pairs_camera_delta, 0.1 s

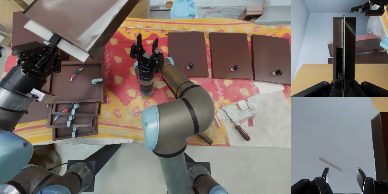R 4 -183 375, 0 -46 -89, -86 -45 23, 56. L -260 -164 338, 51 -85 12, 1 14 99, 5. Camera 730, 0 -19 -98

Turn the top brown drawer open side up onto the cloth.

R: position x=-8 y=-3 z=+5 rotation rx=+2.8 ry=+0.7 rz=+0.8 grip=-1 | L: position x=+8 y=+1 z=-4 rotation rx=+0.0 ry=+0.2 rz=+0.8 grip=-5
